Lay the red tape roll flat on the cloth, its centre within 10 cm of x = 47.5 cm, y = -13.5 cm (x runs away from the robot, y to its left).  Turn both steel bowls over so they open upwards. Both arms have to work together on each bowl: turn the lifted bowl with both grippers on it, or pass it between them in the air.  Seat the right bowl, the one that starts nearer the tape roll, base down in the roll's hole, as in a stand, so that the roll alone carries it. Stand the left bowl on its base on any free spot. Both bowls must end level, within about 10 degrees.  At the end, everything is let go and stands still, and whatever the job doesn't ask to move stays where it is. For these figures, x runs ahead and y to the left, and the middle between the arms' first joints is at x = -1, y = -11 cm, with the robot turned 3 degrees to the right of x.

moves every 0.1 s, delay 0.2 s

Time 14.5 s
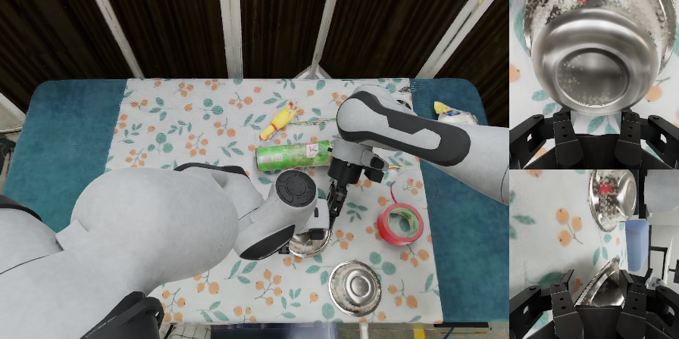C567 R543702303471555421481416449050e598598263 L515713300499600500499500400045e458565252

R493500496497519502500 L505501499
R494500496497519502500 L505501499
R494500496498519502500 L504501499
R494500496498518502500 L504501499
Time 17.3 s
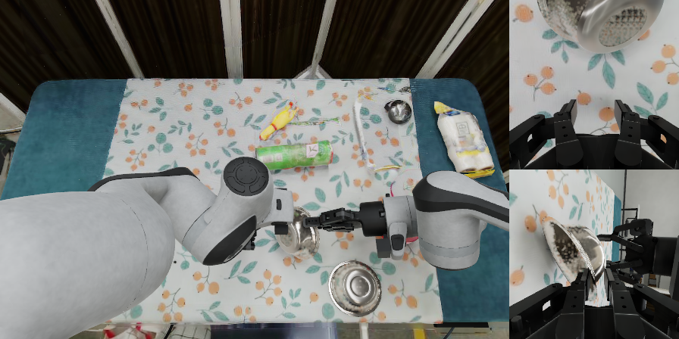C567 R529688300406535500465406500013e623586220 L496700300500600500499500400045e446554239

R495501499500500499493
R494501500500500500493
R491500500500500500493
R494500500
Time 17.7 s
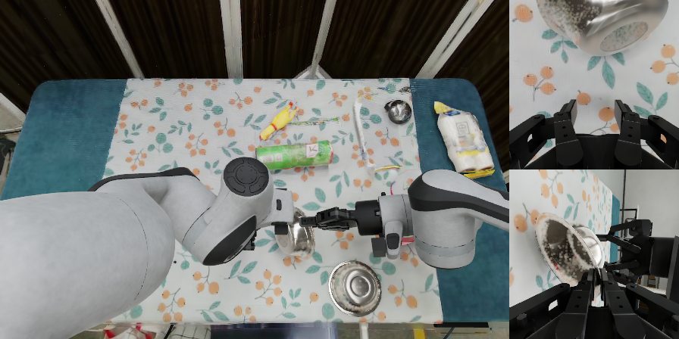C567 R526687300406535500465406500007e622586221 L496700300500600500499500400045e446554239

R497500501
hold
hold
hold
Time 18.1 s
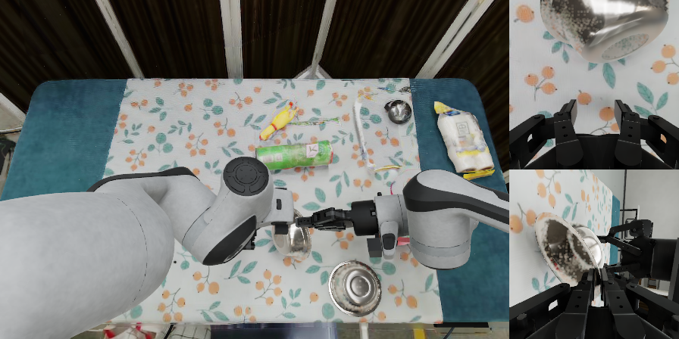C567 R525687300406535500465406500007e622585221 L496699300500600500499500400045e446553238

R501486505500500499493 L497493501498494498500
R502472509500500497493 L493486503496488496500
R503469509500500496493 L492484504496490496500
R503483504499500490493 L492483503495489496500
R502496503499500486493 L493482502494485494500
R501497504500500483493 L491477505494483493500
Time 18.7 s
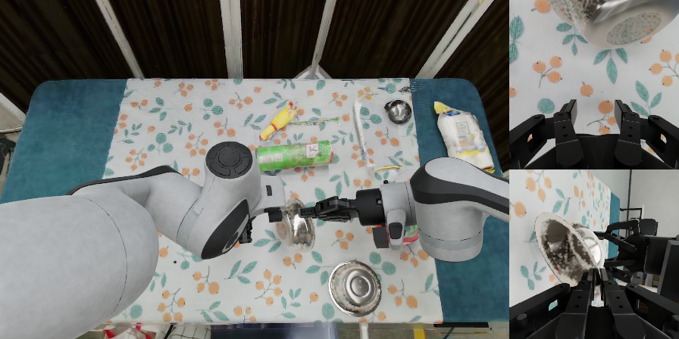C567 R526678304408540501460408500007e617578219 L493694301505600495514495401045e443552234

R501495505500499483493 L490476505494484494500
R503496505500500484493 L492478504494484494500
R504497504499500484493 L491478506494484494500
R502496504500500483493 L489478505494484494500
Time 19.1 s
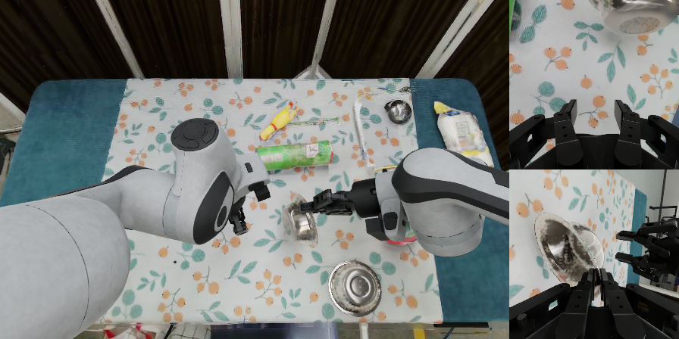C567 R526677306420560501440420500007e605566218 L489685303516598489536484408045e441549228

R502496504500500483493 L490478505494483494500
R502498502515483490493 L491477505494483494500
R501499500529466497493 L490478505494484494500
R503500500532461503493 L492480505494484494500
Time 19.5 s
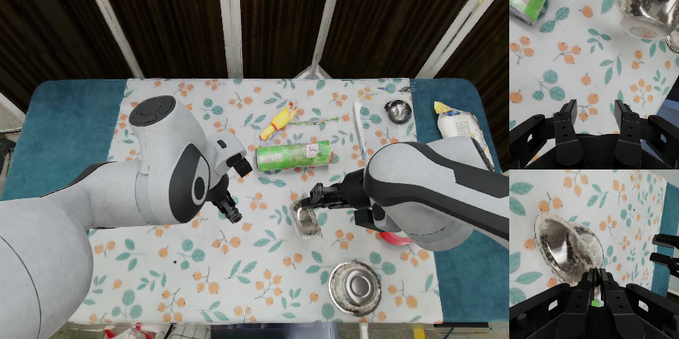C567 R527676308436577500423436493007e593557217 L485676305527595486556473422045e438548223

R503501499533461502493 L494482505494483494500
R500501499533460500493 L502488503494483494500
R499500500533460500493 L507493501494484494500
R501501499533460500493 L511498500494484494500
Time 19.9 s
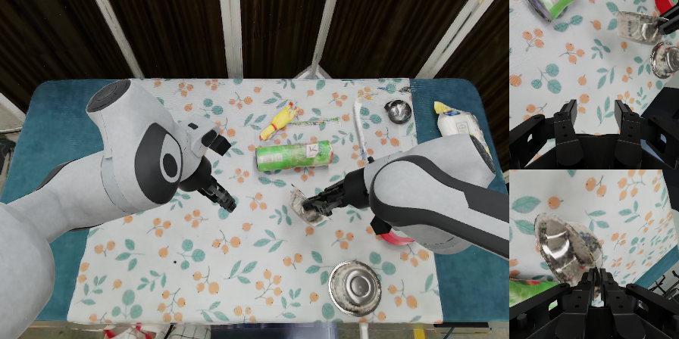C567 R528676308436577501447457427007e603563216 L482668307539591486570461441045e437547218

R502501500533461501493 L510499500494483494500
R501500500533461501493 L510498501495483495500
R501501499532461500493 L511498501495483495500
R501501500518478500493 L507499500497490497500
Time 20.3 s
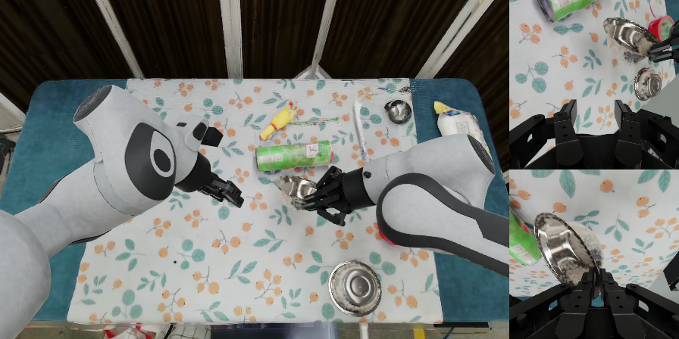C567 R527676308436577501502504400007e614572215 L487666307550586489578449463045e436547218

R501501500515481500493 L505500500497492497500
R501500500521474499493 L505499501496489497500
R500499500520475500493 L506499501497489496500
R502501500520476501493 L506499500497490497500
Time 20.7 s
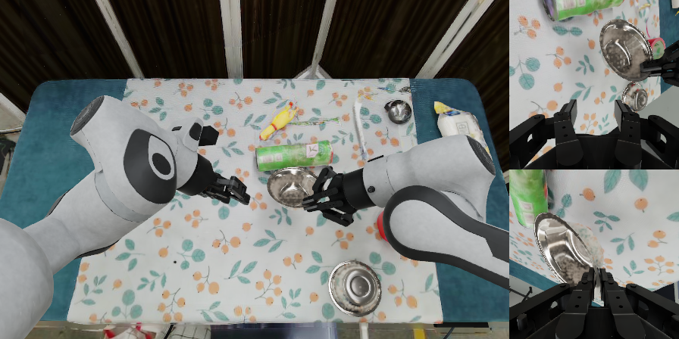C567 R527676308436577501541535416007e620580214 L490665308557582493580443480045e437547216

R502502500522474500493 L507499500496489497500
R500501500522474500493 L507499501496488497500
R501501500512485500493 L505500500499493498500
R501500500517479500493
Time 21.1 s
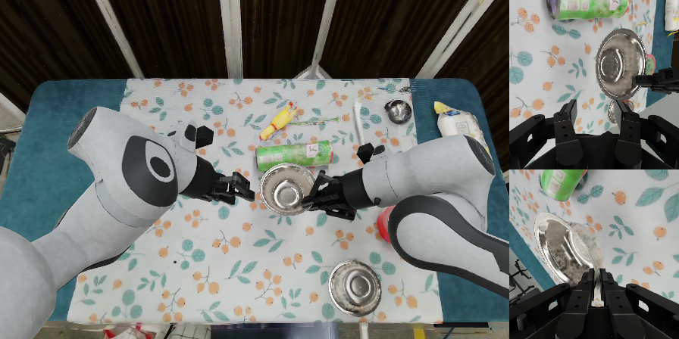C567 R527676308435576501564555447007e626587213 L492665308561579497579439494045e437547215

R502501500528465499493
R500500499518477501493
R502501500504495501493
R502501501e497493500
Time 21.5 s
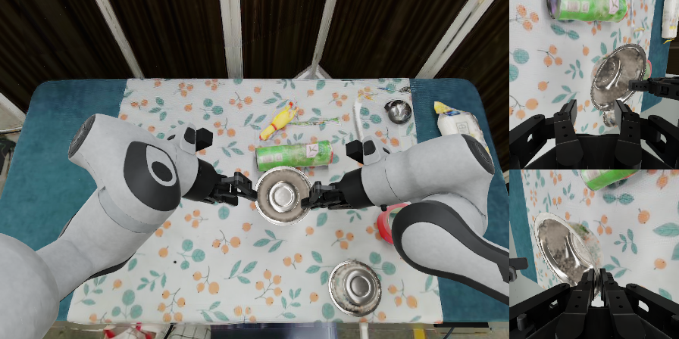C567 R527676307435576500576565497007e630596212 L494664308563578500578437499045e437546214

Re497492502
hold
hold
hold
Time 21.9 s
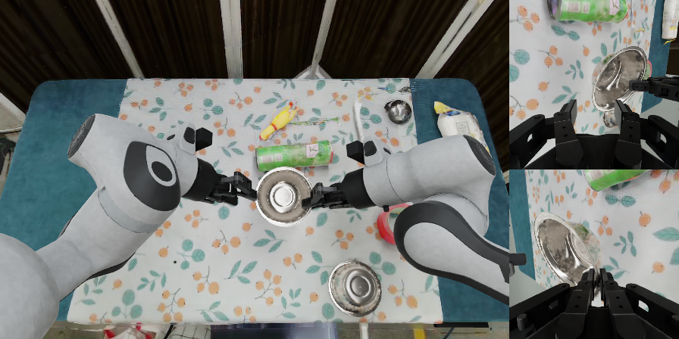C567 R528676308435576501576565500007e631597212 L493664308563578500578437499045e437546214

L503505502507500501500
L507509504514500501500
L512512503517499500500
L512511503517500500500
L510511507518500500500
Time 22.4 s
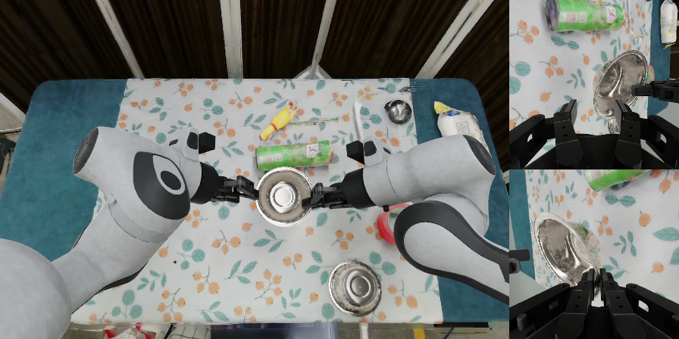C567 R528676307435576501576565500006e631597212 L495667309562578510578439491045e437546215

L510512506516499499500
L508509503510499499500
L507505504504500499500
L505503505
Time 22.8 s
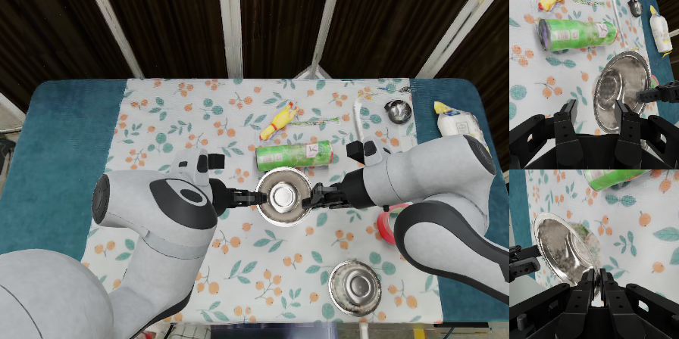C567 R528676307435576501576565500006e631597212 L499672310562574527578442478045e439547217

L505505504
L505505504501500500500
L506505503
L506505503
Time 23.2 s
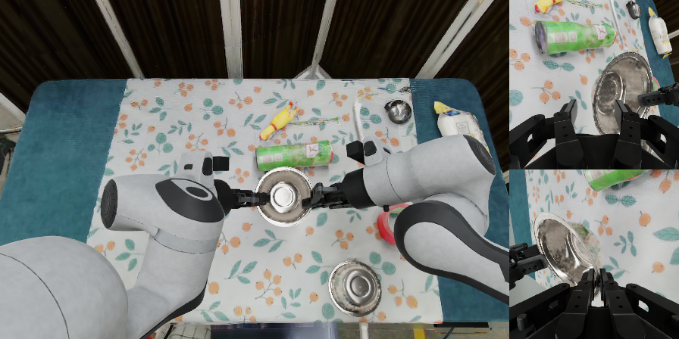C567 R528676307435576501576565500006e631597212 L501674311562573528578442477045e440547220

L505504503501499500500
L503501502501499500460
L502500501501500500460
L500499500501500500460
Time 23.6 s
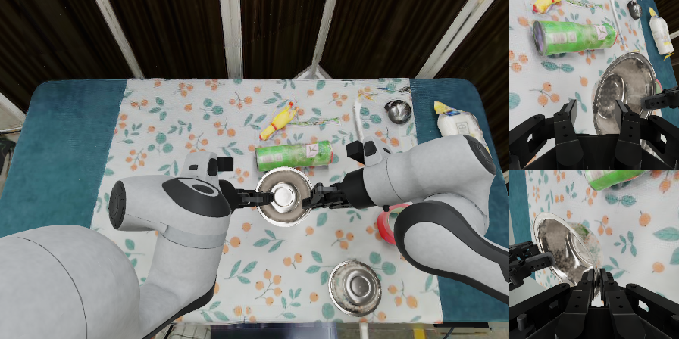C567 R528676307435576501576565500006e631597212 L502676312562573528578442476045e441548223

L500499501500500500466
L500499500500500500475
L501499500500500500484
L501499500501500500490
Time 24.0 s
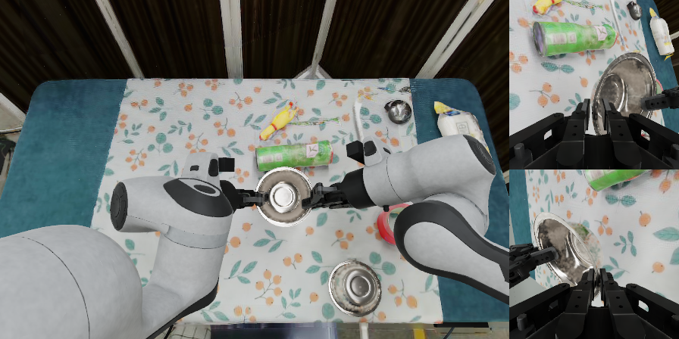C567 R528676308435576501576565500006e631597212 L503676312562573529579443476012e442548224

L501499500501500500491
L500499500500500500491
hold
hold
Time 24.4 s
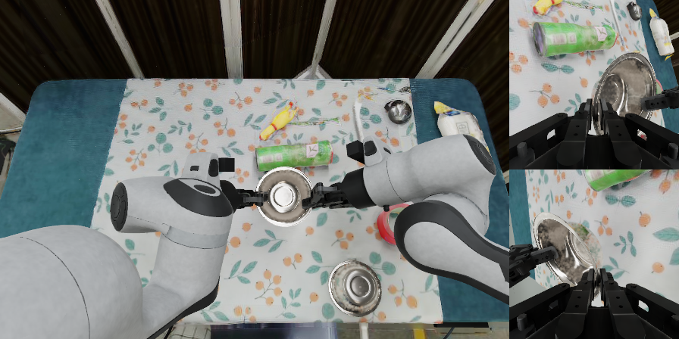C567 R528676308435576501576565500006e631597212 L503676312562573530579443476009e442548224

hold
hold
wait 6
R500500500500500500535
R500500500500500500535
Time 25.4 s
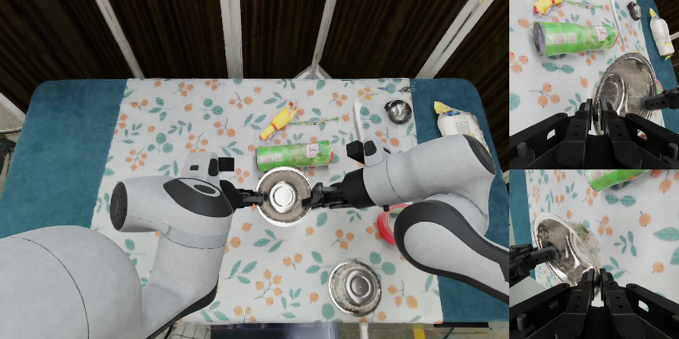C567 R528676308435576501576565500006e631597212 L503675312562573529579443476009e441548223

R500500500500500500534
R501500501500500500524 L498502501
R501500501500500500516 L498502501
R501500500500500500507
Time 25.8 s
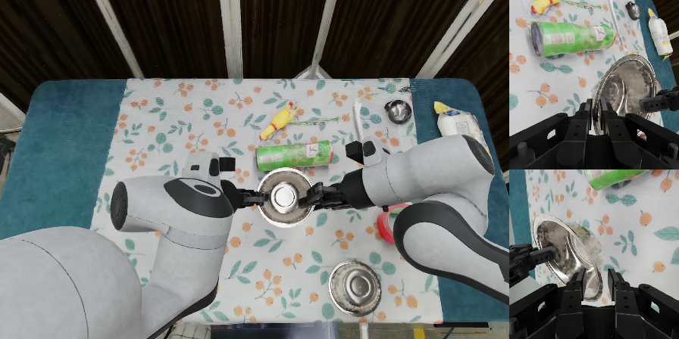C567 R527676307435576500576565500031e631597212 L503675312562573529578443476009e441548223

hold
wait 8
R510488500
R519477500
R526469500
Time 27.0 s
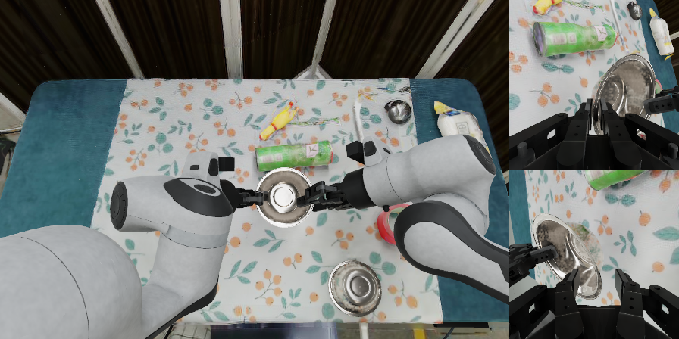C567 R528676307435576501576565500042e631597211 L503676312562573529579443476009e442548224

R516480499
R510491496496507499508
R509496492493513497508
R511498490494514495506 L486505500498500500491
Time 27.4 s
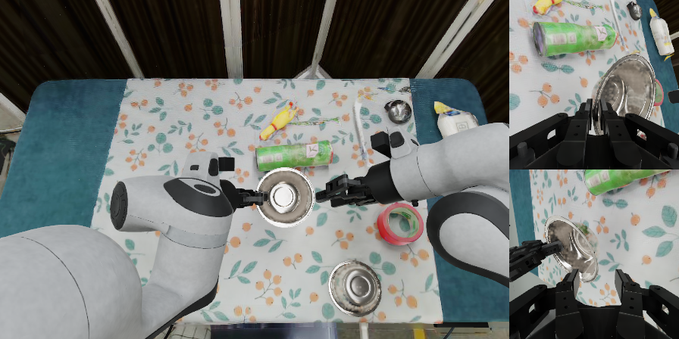C567 R536667307436576501576564497043e631596202 L503676313562573529579443476009e441548224

R507501490495512496500 L472509500496500499491
R502505493495511497500 L463512500494501499491
R500503497497507499500 L477507500496501499491
R503502496498507498500 L480506499495501500491
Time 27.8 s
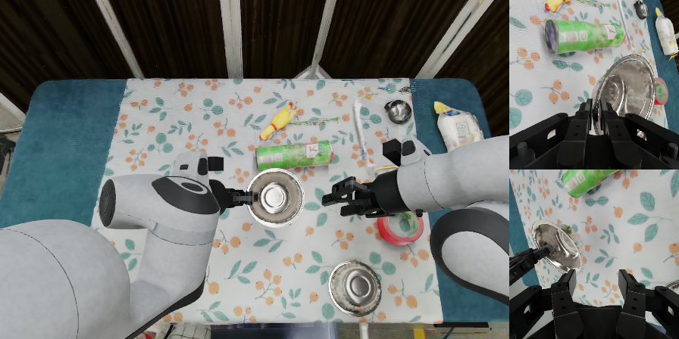C567 R540667303440580505577559478050e628590196 L495678313562574527579442479009e440548224

R504503495496510498500 L475509498494501500491
R505505493495511496500 L463512500493501500491
R502502496497507497500 L476507500496500499491
R501502496497507498500 L481507499496500500491
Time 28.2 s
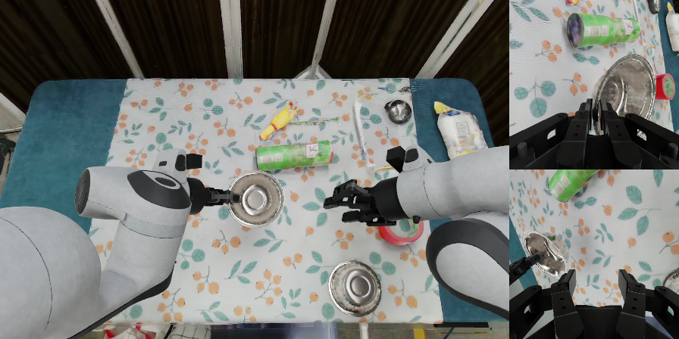C567 R541669301443582508575555465050e626586193 L484682313562576522579441482009e438548226

R503503495496510498500 L476508499495500500491
R505505493496511497500 L463512500494501500491
R503502495498507498500 L475507500496501499491
R502502496497507498500 L480506500496501500491
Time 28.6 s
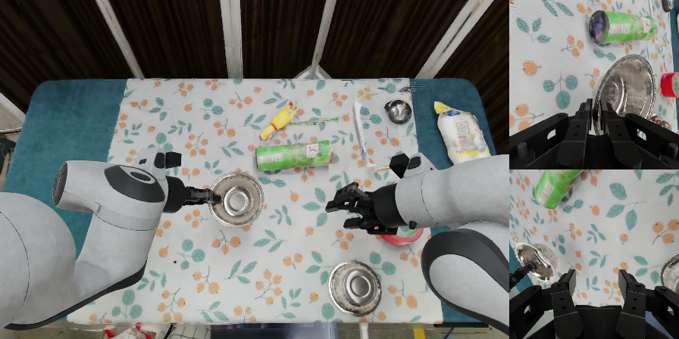C567 R543670299448585510572550452050e622582191 L473686314562577517579440487009e435549230

R503502495495509498500 L477508499494501500491
R504504493495511496500e491490494 L464512500493500500491
R502502496497507498500 L475507501496500499491
R502502496498507498500 L480506499496501499491
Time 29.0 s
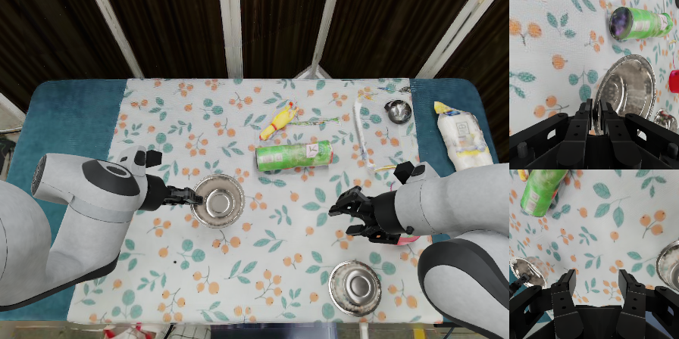C567 R544671297452587511567545441050e619578189 L462689314562578512579439490009e432550234

R503503496496510498500 L477508498494501500491
R504504493495511496500 L463512500493500500491
R502503495497507497500 L476507501496501499491
R502501496497507498500 L481507500496501499491
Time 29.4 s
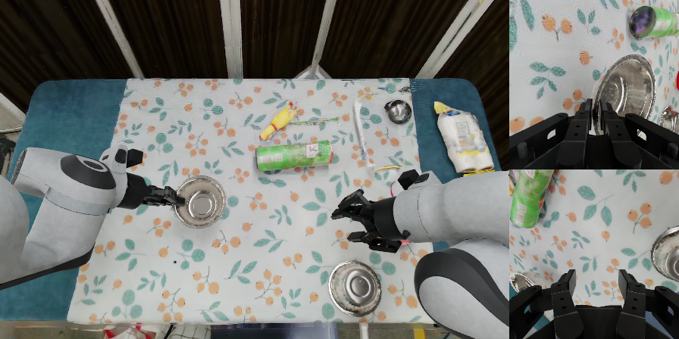C567 R545673294456589511560539430050e616575186 L451693315562578507579439494009e429552239

R504503495496510498500 L477510499495500500491
R505504493496511497500 L466514499493500500491
R505505491495514496500e489491494 L479520500496501499491
R505506490493516496500e488490495 L494525500
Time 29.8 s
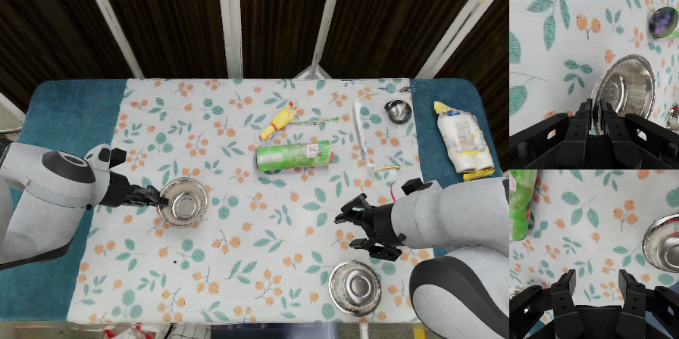C567 R547674292461591511552532421050e612571185 L440697315562579502579438498009e425555245

R507506489492517495500 L503522499
R507506490492517494500 L501512499
R506506489493517494500 L501500501500500500521
R506506489493516495500 L501499499499500500521
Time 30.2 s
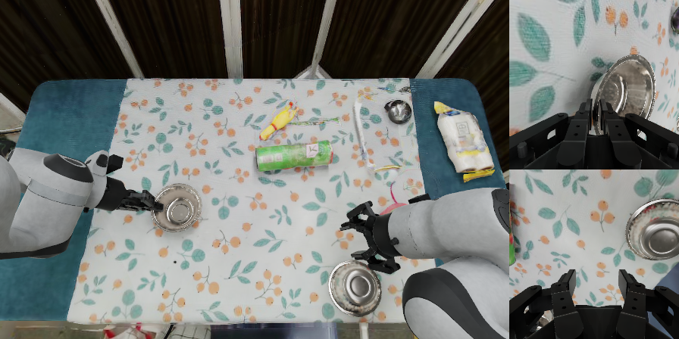C567 R549677288467594510536522409050e607567183 L436706315562578500578438499009e422560253

R506506489493516496500e490494498 L501500499499500499521
R507505490492517496500e492495499 L501500499499500500512
R506505490492517495500 L492489499
R507506490493517494500 L483478498
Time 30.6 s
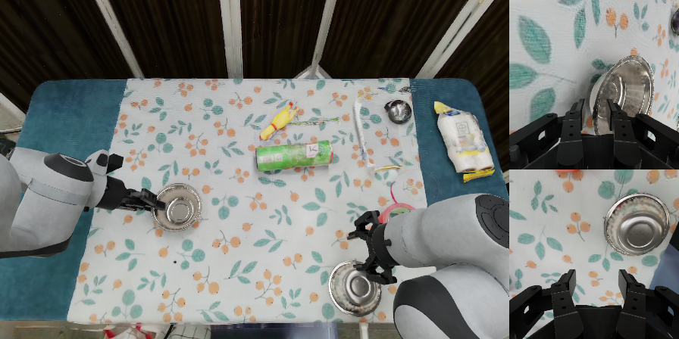C567 R552680282477597505510507401050e600561183 L436706315562578500578438499028e422560252

R506507489493516495500 L478468498500501499515
R506506489493516495500 L479468496500503500515
R507505489492517495500 L490475496502508503513
R506505490492517495500e494495505 L498478498504513504505
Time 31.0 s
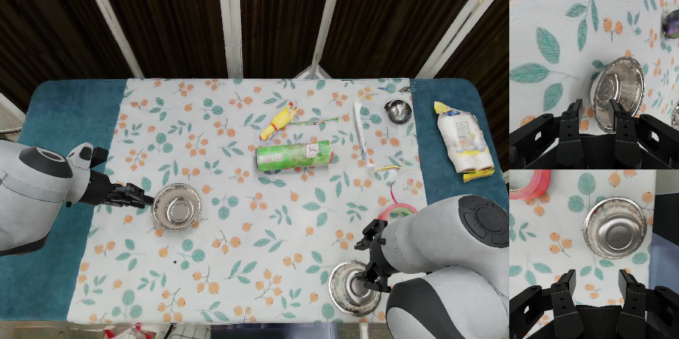C567 R555683277484599498486496401050e595558184 L429698316562578500578438498036e422557247

R506506490492516496500e495496507 L502481498504514505500
R506506491493516495500 L500482497504514505500
R507506491493517495500 L499488498502508503500
R506506490493517495500 L500495498
